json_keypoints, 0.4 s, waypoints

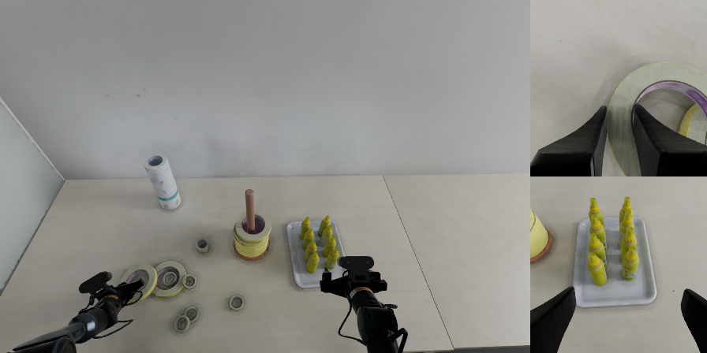R 217 -303 204, 76 -5 -65, -4 -100 3, 99. L 249 368 41, 60 21 -78, 51 -85 16, 24. Camera -92 -54 963, 66 -4 -75, -4 -100 2
{"right": {"points": [126.2, -297.9, 281.9, 219.4, -244.2, 202.2, 215.1, -362.7, 205.7]}, "left": {"points": [177.3, 342.7, 133.6, 259.7, 349.5, 44.0, 237.6, 386.4, 37.1]}}

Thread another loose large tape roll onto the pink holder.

{"right": {"points": [126.3, -298.1, 282.1, 219.3, -243.7, 202.2, 215.2, -363.2, 205.6]}, "left": {"points": [204.5, 308.6, 232.9, 291.2, 302.0, 149.6, 286.0, 320.7, 145.0]}}
